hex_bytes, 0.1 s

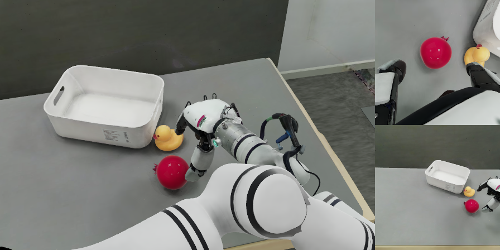R -2 753 658, -35 93 10, -23 -19 95, 95, tips 28 8 154, 26 131 164, 3 66 88, -17 69 82, -37 70 77. Camera 861, 0 71 70, 100 0 0

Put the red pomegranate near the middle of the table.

7FC8058218187D081D000800800800800800800800800800800800800800800800
